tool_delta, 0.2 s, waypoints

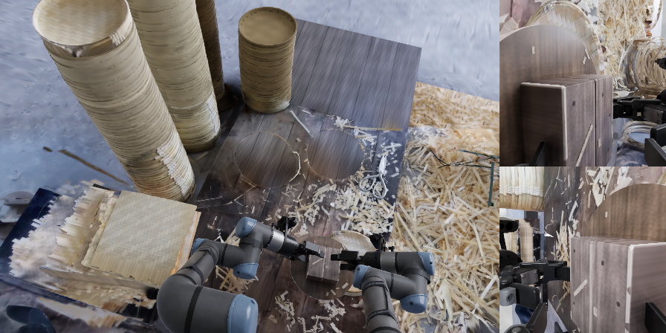R 307 1360 441, -84 51 18, 50 86 -11, 88. L 241 1362 457, 84 51 -17, 50 -86 -10, 88. Camera 1502, 0 85 53, 100 0 0

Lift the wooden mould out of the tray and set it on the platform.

R499495504501500500500 L497501499499500500500
